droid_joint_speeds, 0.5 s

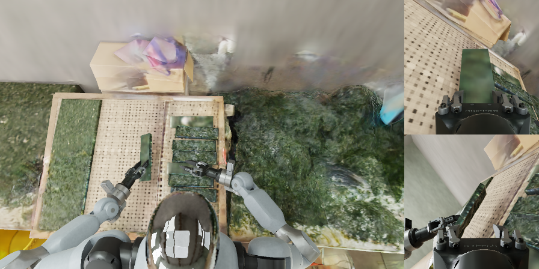R joints -50 54 -10 98 64 -21 -30, 458 60 192, 32 94 -7, 76 -30 -58, 63. L joints 107 -23 -28 -119 -91 -16 -1, 474 257 173, 92 -34 -21, -15 -78 60, 53. Camera -104 -26 1269, 57 0 -82, 4 -100 2

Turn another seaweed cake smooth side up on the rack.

[0.26, -0.44, -0.40, 0.46, -1.08, 0.06, -0.10, 0.38, -0.11, 0.07, 0.31, -0.17, 0.95, 0.25, -1.13, 0.65]
